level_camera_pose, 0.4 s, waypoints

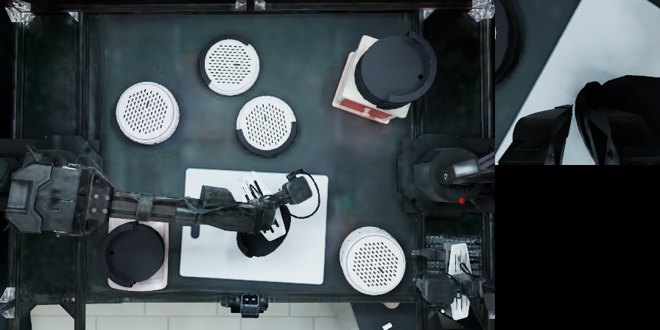R 384 789 -211, -41 91 0, 0 -1 -100, 51. L 28 822 -60, 18 98 10, 46 0 -89, 9. Camera 867, -1 100 3, 100 1 0
R596697197459591500500499400051 L507706235518598510546500411009

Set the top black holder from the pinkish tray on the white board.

R596697197459591500500500400050 L507705235518598509546500411000
